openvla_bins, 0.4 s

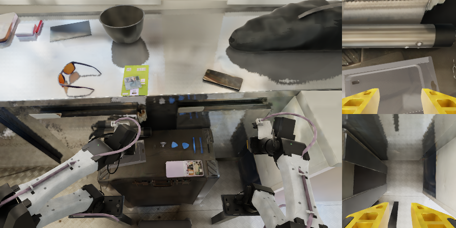R 350 123 797, -3 7 100, 100 -4 4, 21. L -195 124 819, -1 -4 100, 100 -3 1, 41. Camera 859, 1 -56 -83

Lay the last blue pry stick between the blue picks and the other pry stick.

128 128 128 128 128 128 55 92 129 121 127 128 129 111
